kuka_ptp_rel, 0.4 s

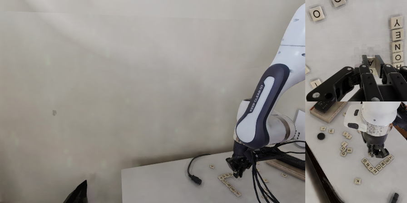R joints -3 40 0 -134 2 174 5, 470 -19 37, -1 1 -100, 16 99 1, 18. Camera 113 523 545, 89 -34 -30, -36 -93 0

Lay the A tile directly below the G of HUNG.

PTP_REL {A1 -0.46, A2 2.05, A3 0.23, A4 1.08, A5 -1.49, A6 1.04, A7 -2.78}
GRIP(0.0)
